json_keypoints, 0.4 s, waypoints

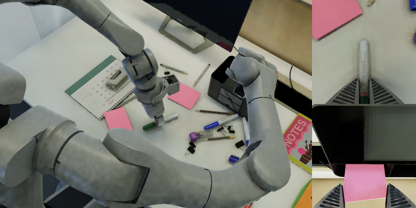R 717 -353 136, 70 -13 -70, 19 98 0, 71. L 421 -96 21, 15 -10 -98, -57 -82 0, 14. Camera -159 -395 1074, 50 27 -82, 48 -88 1
{"right": {"points": [632.9, -337.3, 219.7, 708.6, -398.0, 135.6, 725.5, -308.6, 135.5]}, "left": {"points": [403.7, -84.5, 139.5, 411.6, -110.3, 21.4, 430.7, -82.6, 21.4]}}

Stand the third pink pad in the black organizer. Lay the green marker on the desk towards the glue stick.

{"right": {"points": [630.6, -337.5, 207.1, 706.8, -392.8, 122.7, 721.8, -314.6, 122.6]}, "left": {"points": [403.7, -84.4, 139.5, 415.6, -104.7, 21.5, 426.9, -88.2, 21.5]}}
